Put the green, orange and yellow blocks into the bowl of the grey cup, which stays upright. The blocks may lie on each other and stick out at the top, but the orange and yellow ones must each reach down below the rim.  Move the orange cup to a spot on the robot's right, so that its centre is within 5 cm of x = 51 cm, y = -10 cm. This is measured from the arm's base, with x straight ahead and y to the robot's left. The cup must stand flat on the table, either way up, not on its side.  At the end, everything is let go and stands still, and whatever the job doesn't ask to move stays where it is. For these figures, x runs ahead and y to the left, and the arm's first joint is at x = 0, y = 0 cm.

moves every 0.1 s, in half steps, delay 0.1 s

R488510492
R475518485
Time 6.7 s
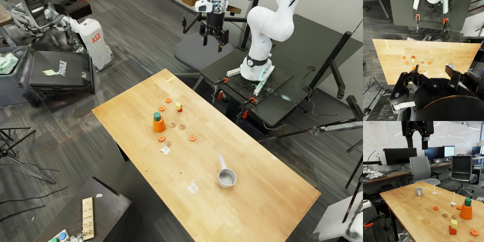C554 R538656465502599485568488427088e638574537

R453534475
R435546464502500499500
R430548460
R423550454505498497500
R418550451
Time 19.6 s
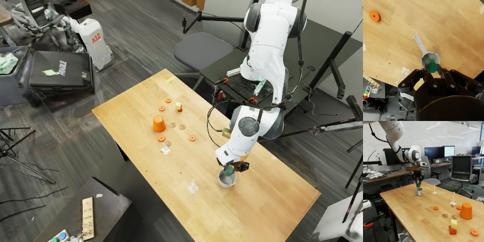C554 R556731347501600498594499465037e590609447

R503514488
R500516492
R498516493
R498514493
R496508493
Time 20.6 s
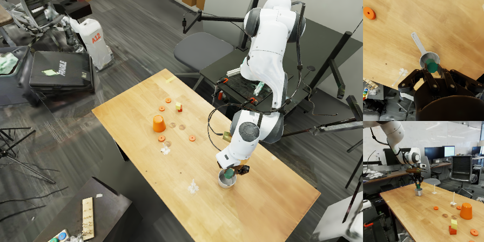C554 R557735345501600499594499465037e590612445

R499500498
hold
hold
hold
hold
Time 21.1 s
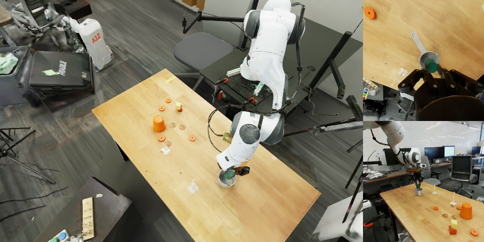C554 R557735344501600501594500466037e590613445

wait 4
R501504498
R500508494
R498510493
R498516491
R497518489
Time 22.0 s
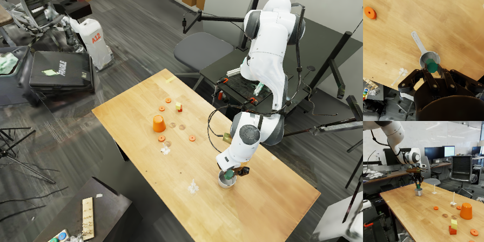C554 R557736344500600501594500466037e590614444

R498518491
R498518491
R498520493
R498518493
R497520495
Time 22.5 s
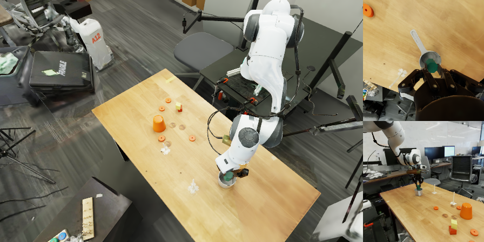C554 R557739344500600501594500466037e590617443

R497520495498498499490
R498518493
R498520493
R498520491
R498520491
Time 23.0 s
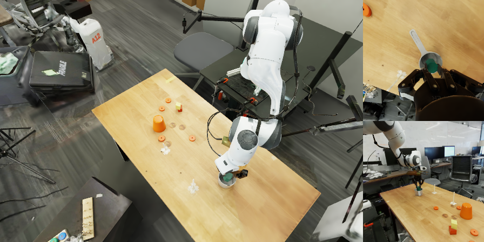C554 R557742344501600502594500466037e590619443

R496520491
R497522489
R497520489494498500490
R495522486493498502490
R495522488493498502490
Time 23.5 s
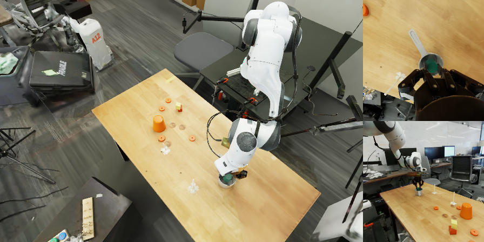C554 R557745344501600503594500466037e590620442

R495520488496498501490
R497522489
R495522488
R495522488
R497522489493498502490
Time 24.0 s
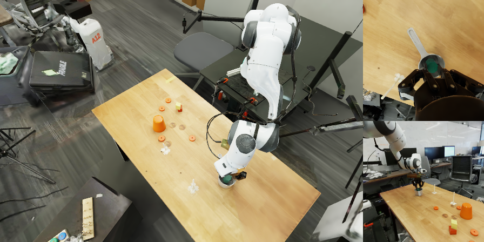C554 R557748344501600503594500466037e589622441

R498522491493498502490
R498520491493498502490
R499520498
R500518500
R499516502
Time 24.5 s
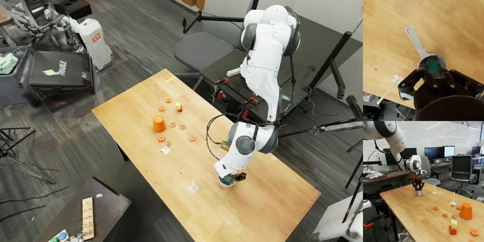C554 R557751344501600502594500466037e589624441

R499512502
R499508502
R500506500
hold
hold
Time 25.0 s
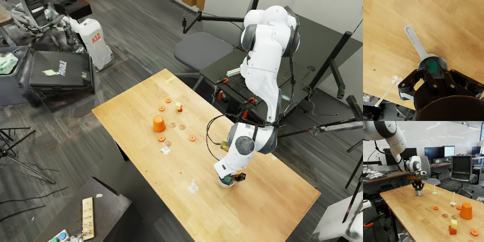C554 R557753344500600501594500466037e589625440

hold
R501500504
R501500504
R501500504
R501500504
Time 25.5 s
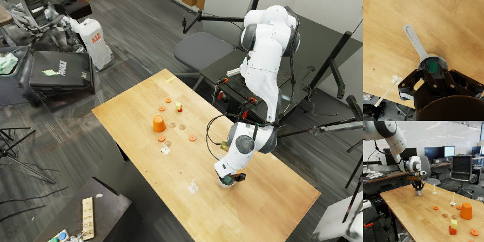C554 R557753344500600500594500466037e589625440

R501500504
R501500504
R501500504502500499514
R501500504502500499507
R501500504502500499507
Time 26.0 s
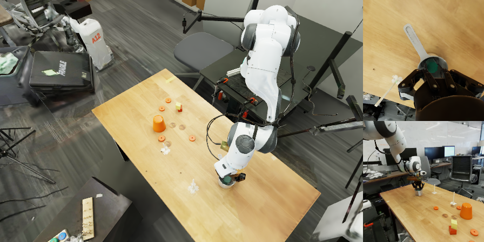C554 R557753344500600500594500466041e589624441

hold
R499494498
R497492495
R497492495
R499492496
R499494496
R499496498
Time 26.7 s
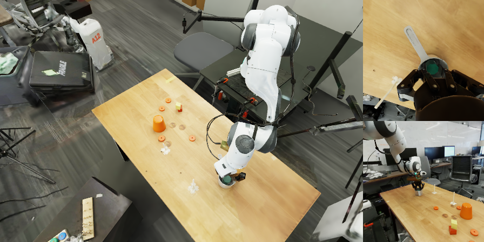C554 R557753345500600500594500466044e589624441

R500480500
R503462505
R503436505
R502416509
R494414529
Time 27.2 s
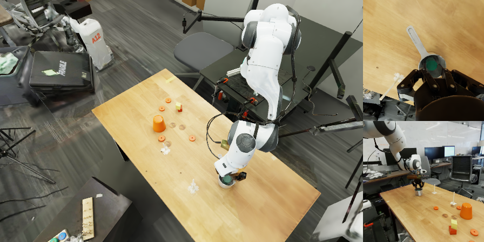C554 R557747344500600500594500466044e589621442

R488420551
R477440577501498498524
R470456595501498498524
R468468601501498498521
R466476601498498499512
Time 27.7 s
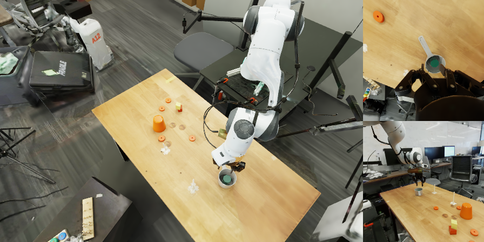C554 R552734351500600502594501467061e589610448

R467480597
R470484593
R470486593
R468488593494498500500
R469488591494498500500
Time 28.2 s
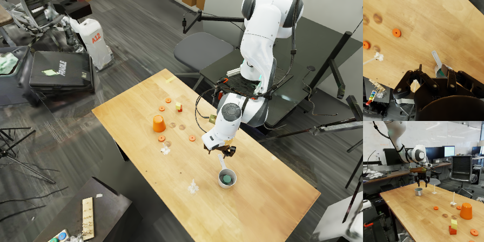C554 R543731368500600503595501468068e586600456

R467488590494498500500
R465488590494498500500
R466490586494498500500
R467490584494498500500
R467492584492498500500
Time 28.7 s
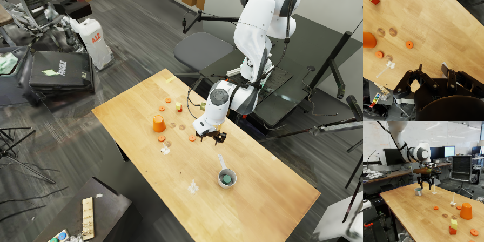C554 R535730385501600504595500470068e584593464

R467492582491498502500
R467494582491498502500
R465494582491498502500
R466494580491498502500
R466494580491498502500
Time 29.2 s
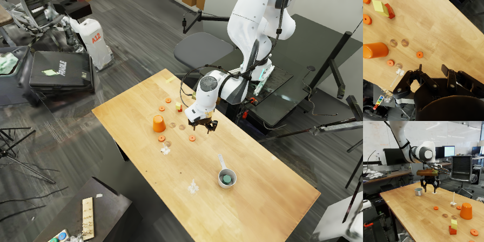C554 R527730401501600504596500472068e581589471

R464494579491498502500
R464494577491498502500
R464494577491500502500
R462494577493500502500
R463494575493500502500
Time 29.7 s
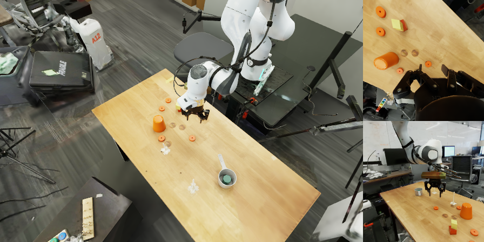C554 R518730418501600504597500474068e579586477

R463496575491500502500
R461498574491498502500
R461500574491498504500
R459502576493500504500
R459504576493500504500
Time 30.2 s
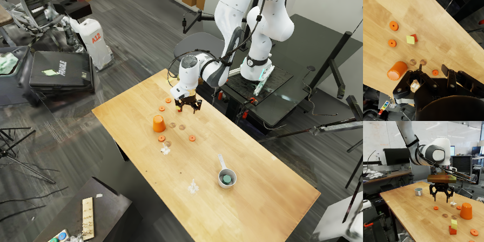C554 R510731434502600504597499476068e576584483

R460504572493500504500
R458508569493500504500
R460510564493500504500
R464512555493500504500
R469512543493500504500
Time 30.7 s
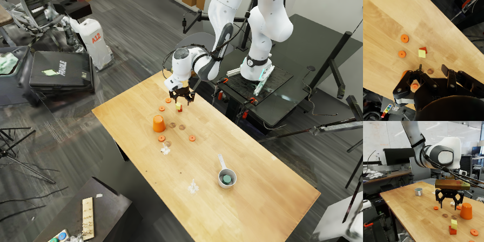C554 R503732449502600504597498477068e573584488

R479510523493502504500
R481516516493502504500
R481520509492502506500
R481522509494502507500
R481524509495502505500
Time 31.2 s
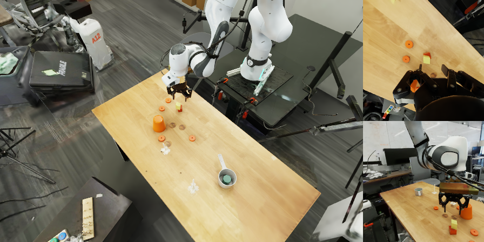C554 R500733456503600503597498477068e571584490

R481522507495502505500
R482524503495502505500
R482526499495502505500
R482528497495502505500
R483524493494502507500
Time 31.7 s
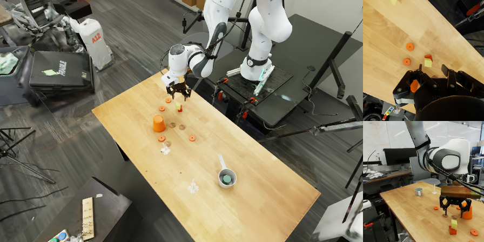C554 R499736459503600503597498478068e570586491

R482520491494502507500
R482514491494502507500
R484510491495502505500
R484508491495502505500
R484508491495502505500
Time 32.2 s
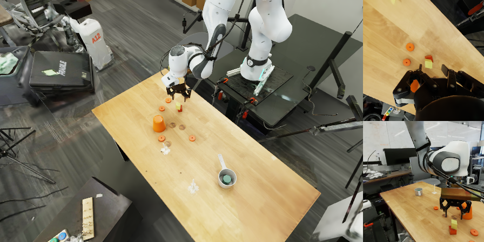C554 R499738459502600503597498478068e568587490

R486508492495502505500
R491508493
R495506495
R497502495
R499500496
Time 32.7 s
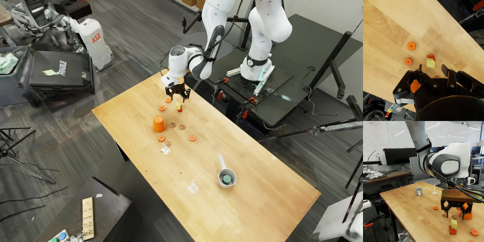C554 R497739458500600500597500477068e568587490

R499498496
hold
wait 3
R500514500501498498500
R497524497501496498500
R497526497
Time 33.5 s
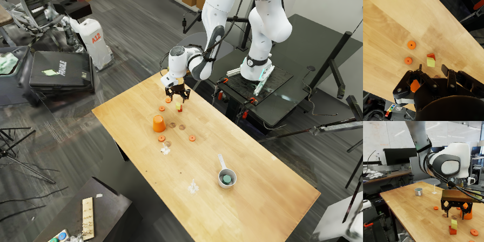C554 R497739458500600500597500477068e567588490

R497530497500496500490
R496530499500496500490
R496528499500494500493
R498524499
R496518499
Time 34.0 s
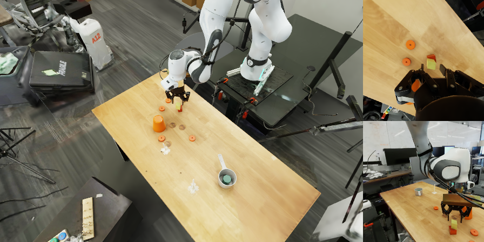C554 R497744457501600500598499480058e564591489

R498516499
R500516500
R500516500
R500512500
R500508500
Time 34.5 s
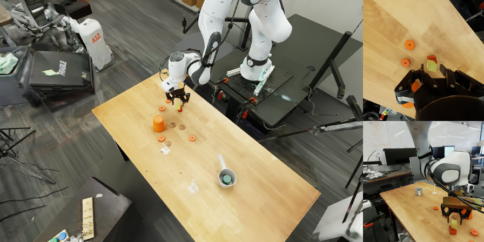C554 R497747458501600500598499481058e563592488

R498504499
hold
hold
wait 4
R500500500500500500460
R500500500500500500460
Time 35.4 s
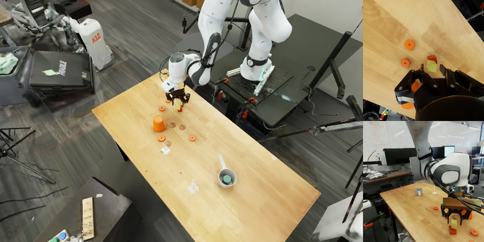C554 R497748458501600500598499481056e562593488

R500500500500500500460
R500500500500500500460
R500500500500500500465
R500500500500500500472
R500500500500500500472
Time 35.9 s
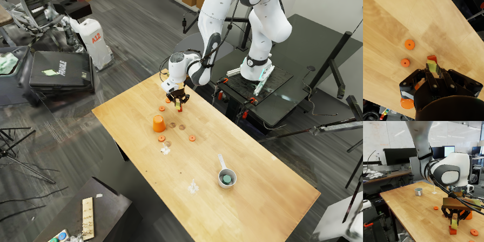C554 R497748457501600500598499481028e562593488

R500500500500500500472
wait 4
R503482503
R505466504
R510440494502502501490
R516416486502506501490
R531406469502512499490
R547406457502518499490
R562416447503524497490
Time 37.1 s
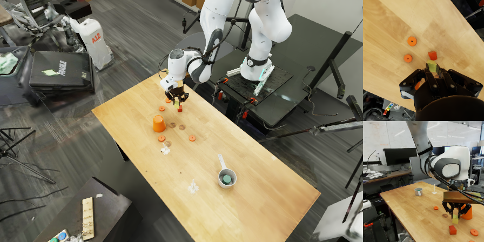C554 R496740454499600499598501479028e566589488

R570430440503528497490
R569442444505528497490
R567450444505532497490
R567456444505534495490
R562460447505534495490
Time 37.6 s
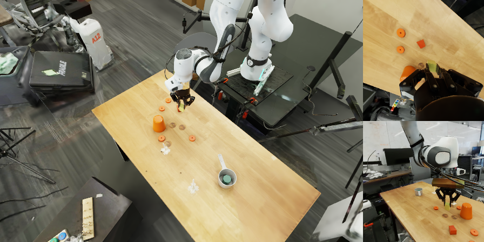C554 R504731439499600498594500466028e574584486

R561464444505536497490
R558466439505538497490
R556468441505538497490
R555472436505540497490
R553474434505542497490
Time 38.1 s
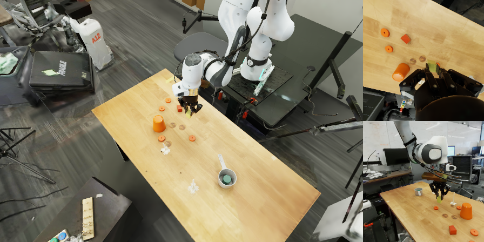C554 R513728425499600498585500448028e580583482

R550476437505540497490
R549478435505542497490
R550482433505544497490
R547486434505542497490
R548492430505542497490
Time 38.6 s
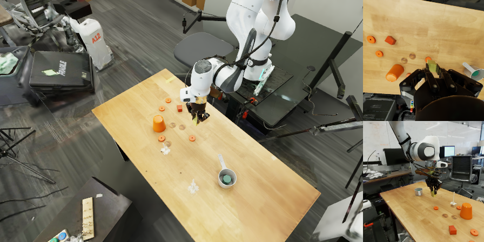C554 R522724411499600498571499430028e584583477

R547498428505544495490
R544500431505544495490
R545502427505544495490
R545502425507546498490
R543502427507544498490
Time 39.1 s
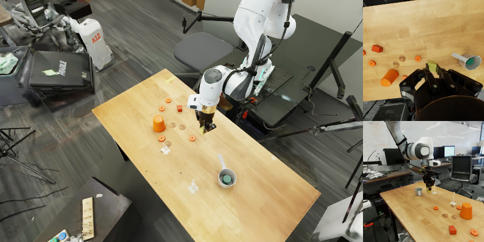C554 R530724396499600497553498415028e587585472

R545502425507544498490
R546502423505544497490
R543504427505542497490
R543504425505542497490
R544506423507542498490
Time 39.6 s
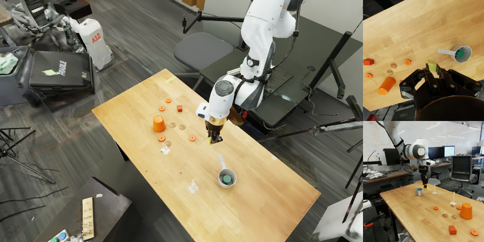C554 R539724381499600497532498405028e590589464

R541506426507540498490
R543508425507538498490
R544510423507538498490
R541510426507536498490
R542512422507534498490
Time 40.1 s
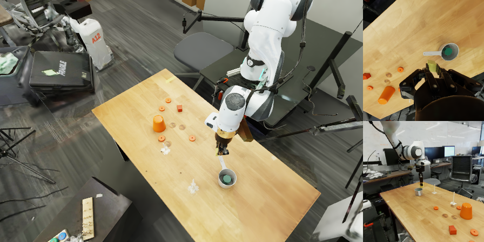C554 R547725367499600497512497401028e593595457

R543514420507534498490
R541516424507532498490
R541522426506530500490
R537524431506526500490
R533524439506522500490
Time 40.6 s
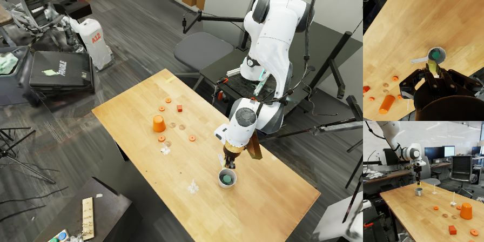C554 R555728352500600497495497400028e596603449

R529522448506520500490
R517514467506516500490
R513516477506512500490
R511516484506510500490
R512516487506510500490
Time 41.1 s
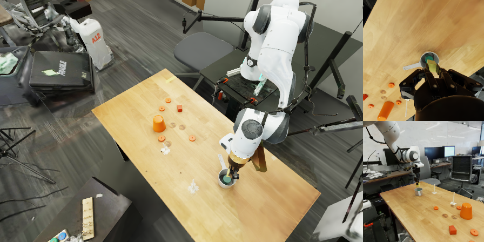C554 R558732344500600497488497401028e597611444

R515516490506510500490
R515512492506508500490
R514514495506508500490
R511514499506506500490
R510516501506506500490
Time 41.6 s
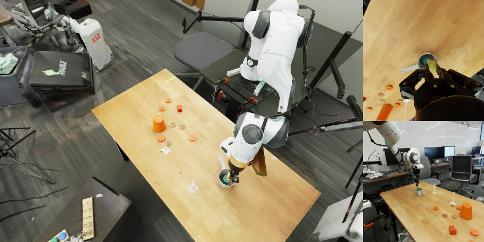C554 R559735342500600497487497401028e597614442

R510510503506506500490
R510506503504506499490
R510500503504506499490
R510498501504506499490
R510496501504506499490
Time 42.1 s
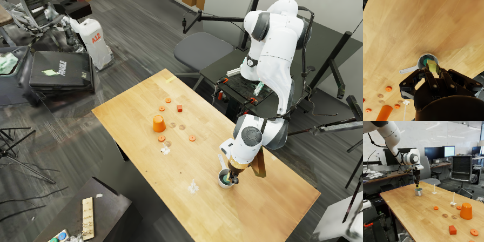C554 R559737342500600498487498401028e597616442

R510496503504506499490
R507498504504506499490
R505498504
hold
hold
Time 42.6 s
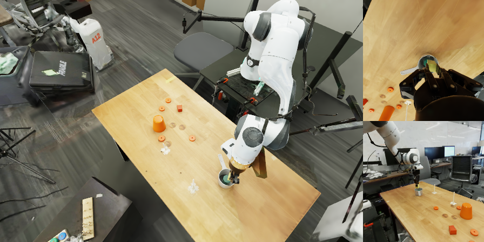C554 R560737342501600499485500401028e598616441

hold
hold
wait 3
R501506498
R501512496
R500512494
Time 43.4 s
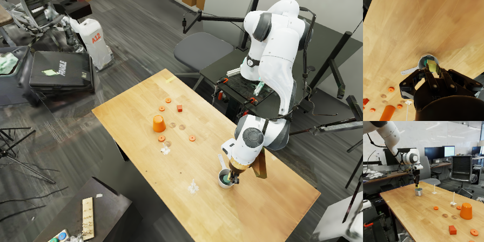C554 R560737342500600500484500401028e598616441

R500516494
R500518494
R500516494
R500516494
R500518494
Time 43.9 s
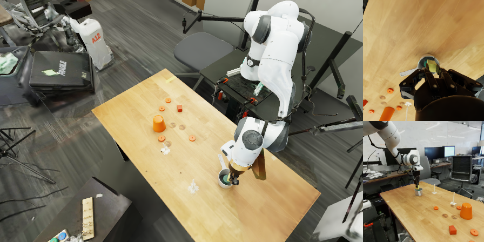C554 R560740342501600501484501401028e598618440

R499514496
R501516496
R502516499
R503514497
R502514499
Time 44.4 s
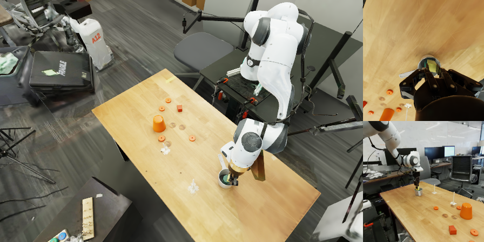C554 R560742342501600502484502401028e598620440

R504516501
R504514499
R503510497
R503506497
R503504497
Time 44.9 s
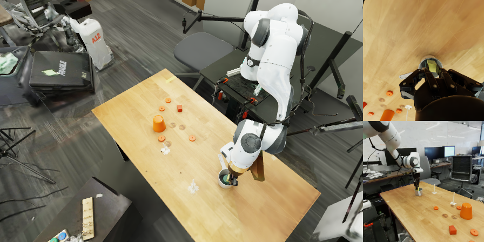C554 R560744343501600502484502401028e598621439

R503504497
R503504497
R504504499
R503504503
R500500500
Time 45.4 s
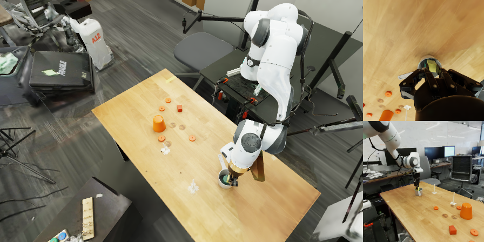C554 R560744342500600500484500401028e598621439

hold
hold
hold
R500500500500500500516
R499500502500500500516
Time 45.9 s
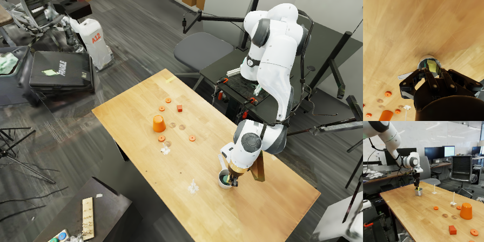C554 R560744342500600500484500401028e598621439

R499500502500500500516
R499498502502500501508
R498496499
R496494499
R496494499
R496494499
R498494499
R498494499
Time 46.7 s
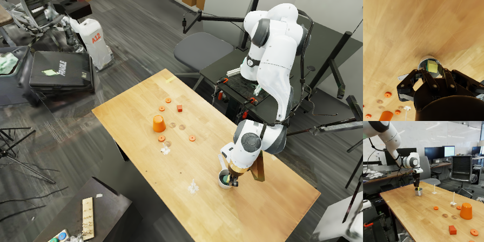C554 R560745342500600500484500401044e598621439

hold
R500480506
R502464509
R495442519
R490424530
